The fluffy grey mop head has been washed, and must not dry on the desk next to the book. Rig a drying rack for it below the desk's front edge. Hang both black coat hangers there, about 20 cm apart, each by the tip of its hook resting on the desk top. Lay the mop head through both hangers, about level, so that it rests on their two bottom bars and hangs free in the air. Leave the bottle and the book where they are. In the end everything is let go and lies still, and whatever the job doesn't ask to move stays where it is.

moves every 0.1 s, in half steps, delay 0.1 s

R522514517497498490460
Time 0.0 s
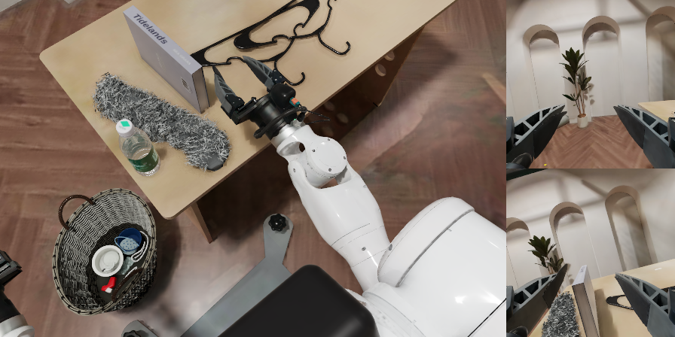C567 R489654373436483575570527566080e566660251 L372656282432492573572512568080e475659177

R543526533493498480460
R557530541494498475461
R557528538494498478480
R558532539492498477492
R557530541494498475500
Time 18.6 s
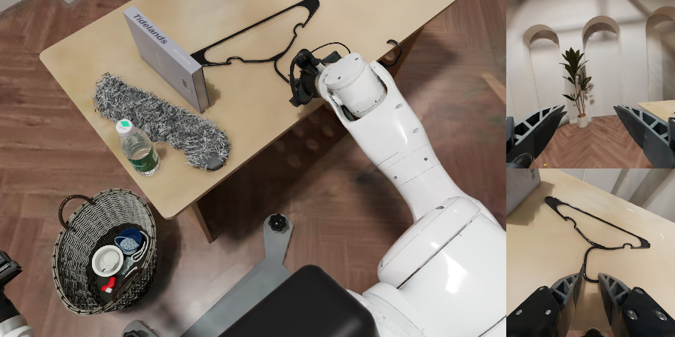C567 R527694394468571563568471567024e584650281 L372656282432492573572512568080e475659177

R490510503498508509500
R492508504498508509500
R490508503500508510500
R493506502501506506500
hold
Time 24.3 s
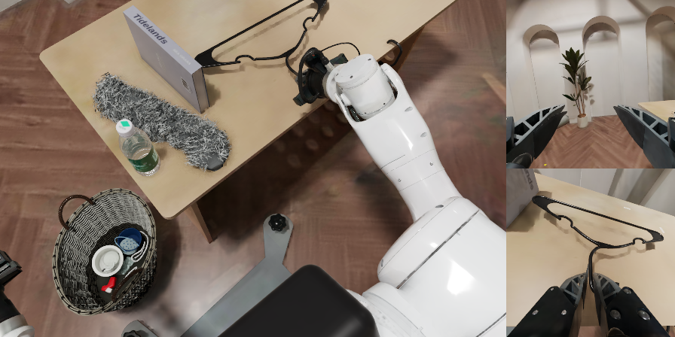C567 R532691391464571560570477568007e587649278 L372656282432492573572512568080e475659177

R538480476499492492494
R542474461496486489494
R556466459495484486494
R536480475496490492494
R538480473497490490494
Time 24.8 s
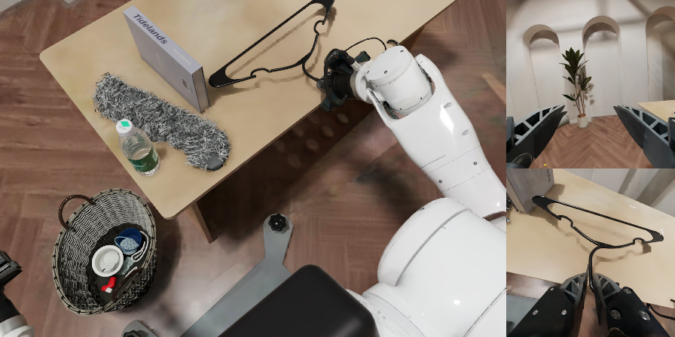C567 R541685384464576554561475575007e599640275 L372656282432492573572512568080e475659177

R542474461494486488494
R554466458495486484494
R536480475498492489494
R536482475498492489494
R545478461494488485494
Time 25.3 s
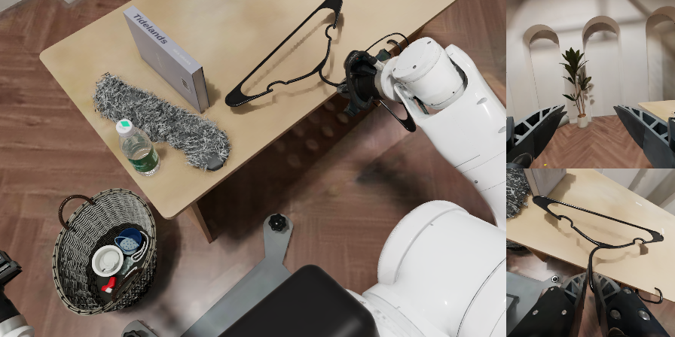C567 R550680375466581548551473582007e607632272 L372656282432492573572512568080e475659177

R554470458494488481494
R535482474497492488494
R534486471498492489494
R546482459495490484494
R555478454496492479494
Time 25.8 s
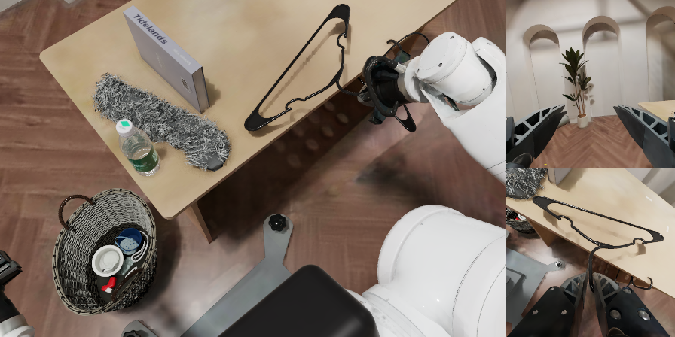C567 R561674365473588540539472588007e614622267 L372656282432492573572512568080e475659177

R536486472498494486494
R536492469497494488494
R549492459496492482494
R556488452497492478494
R536492469498496486494
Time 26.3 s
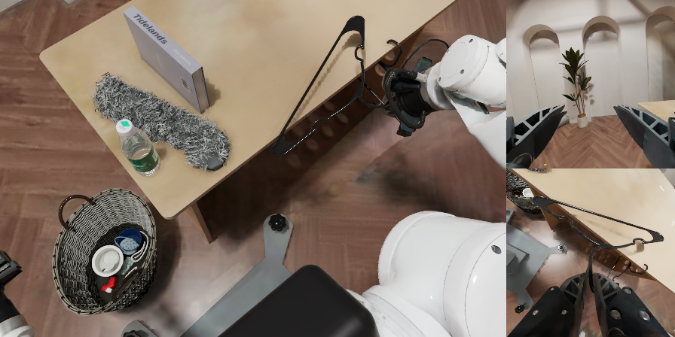C567 R572671355485592536528469591007e617615261 L372656282432492573572512568080e475659177

R537500471496496485494
R550504460497492478494
R556504452495492476494
R555514451495492476494
R557524455496490472494e497494460
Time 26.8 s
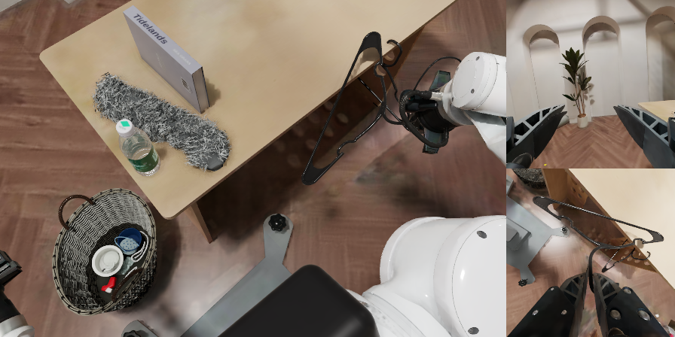C567 R584672345499595533516468593007e619608253 L372656282432492573572512568080e475659177

R543524463497492478494e494506468
R533534470496490479494
R539546472495486474494
R526540475494490481494e497506490
R519548484494488481494e496518505
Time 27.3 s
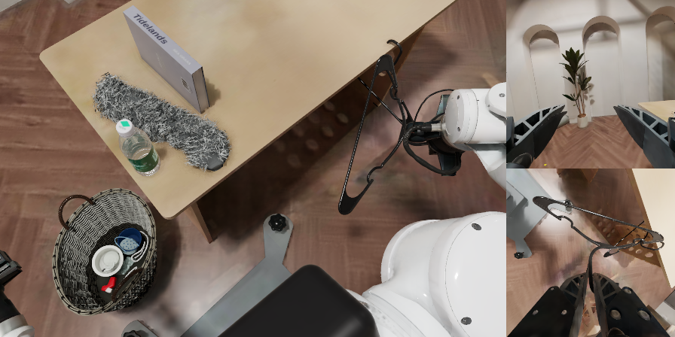C567 R595681337518594530500469595007e619606249 L372656282432492573572512568080e475659177

R515560496495482476494
R508548496494486485494
R501548506494486485494e499518534
R500560520494480478494e499524554
R492548514494484485494
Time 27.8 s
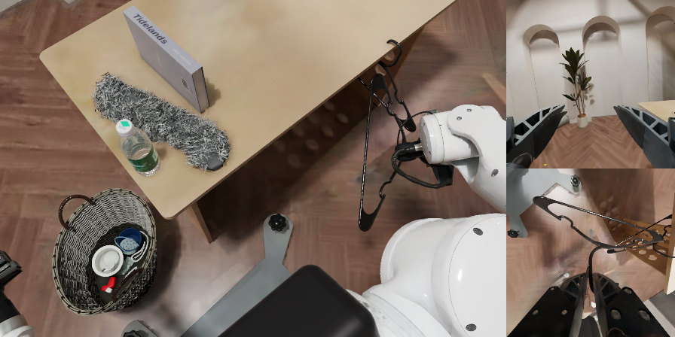C567 R598692339529591530484474595007e619608255 L372656282432492573572512568080e475659177

R488542523495484486494
R483548540498480483494
R482542534498482486494
R478534539498482486494
R471536548498478483494
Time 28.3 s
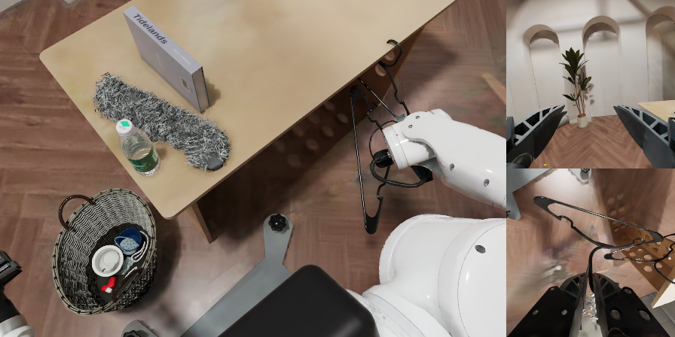C567 R594703345536588532466480592007e618610272 L372656282432492573572512568080e475659177

R471528551499478484494
R471522551501480486494e472506574
R464518558501480486494e465510573
R461516561501480486494
R461506565504478485494
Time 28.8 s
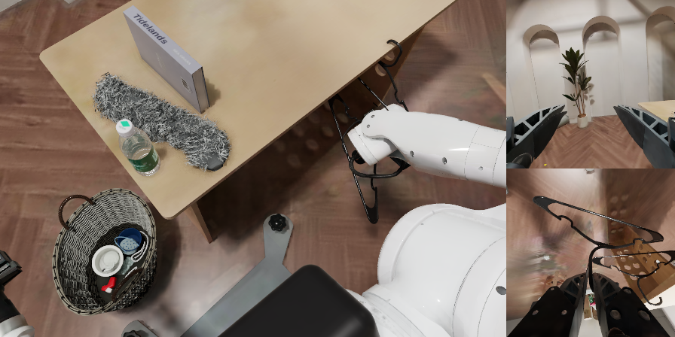C567 R586710357541583538448487584007e611612291 L372656282432492573572512568080e475659177

R456502565504478488494
R451500565503480490494
R470500540502490494494
R467496540504490495494
R463492552504482491494
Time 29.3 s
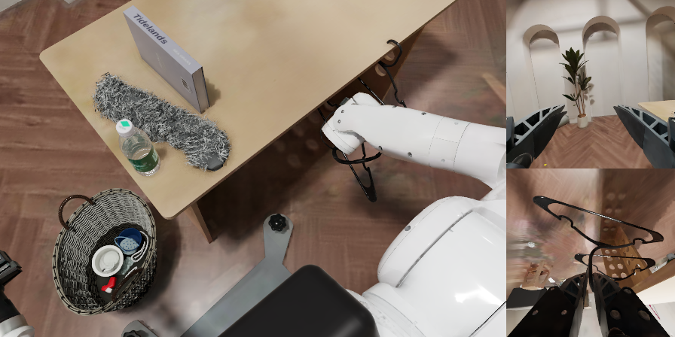C567 R577711372543577547433492573007e603620298 L372656282432492573572512568080e475659177

R455490556506482492494
R471492538504490495494
R477492530502492497494
R479490532502490494494
R478490529504492495494
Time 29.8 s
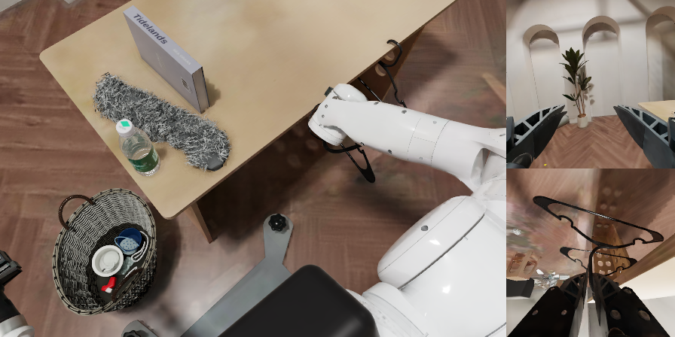C567 R569708382541573555424495564007e598625301 L372656282432492573572512568080e475659177

R482492524502494497494
R487494518502494497494
R489494514e492496511
R490496513501496498494e493496512
R492492517
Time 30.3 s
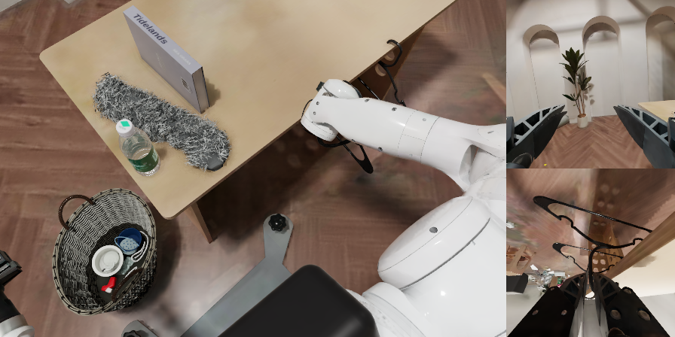C567 R566707386540571557421495561007e595627303 L372656282432492573572512568080e475659177

R494492515502496497494
R490494513
R494498508
R496500505
hold
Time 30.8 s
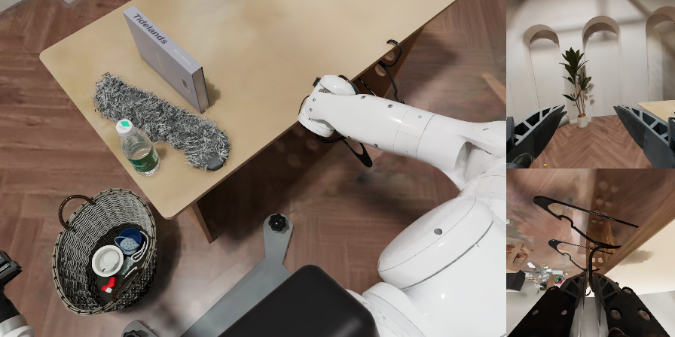C567 R564706389540570559420496560007e594627304 L372656282432492573572512568080e475659177

hold
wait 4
R503504500498498499494
R503508500
R504510498
R504510498501498498494
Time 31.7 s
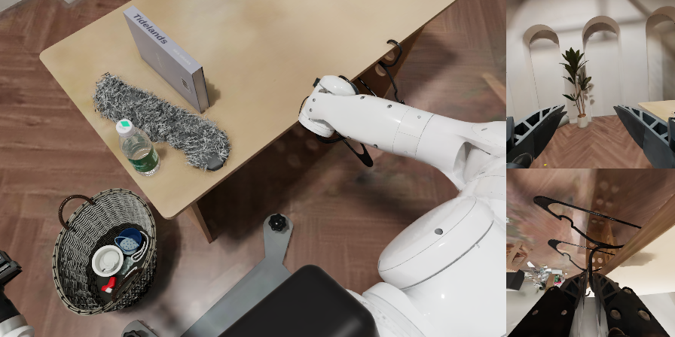C567 R564707389540570559419496559007e593627304 L372656282432492573572512568080e475659177

R503508500
R502508497
R501504498500502500514
R501502498500502500510
R501500498500500500507
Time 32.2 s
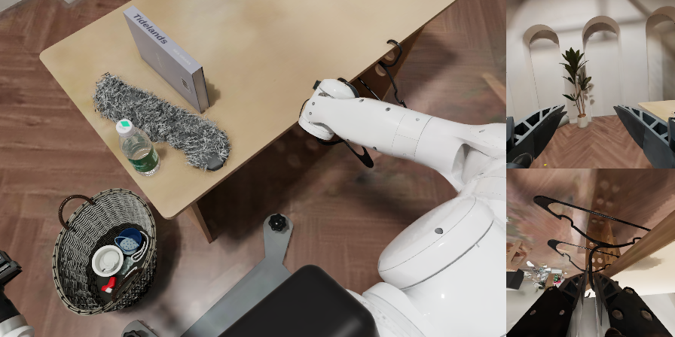C567 R565708389540570559419497559016e593628303 L372656282432492573572512568080e475659177

hold
hold
hold
hold
hold
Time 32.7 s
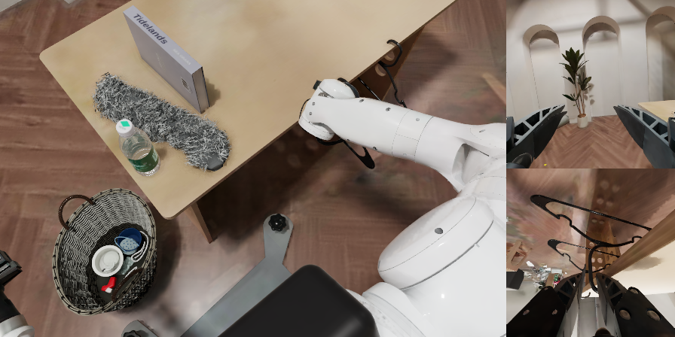C567 R565708389540570560419496558016e593628303 L372656282432492573572512568080e475659177

hold
hold
hold
hold
hold
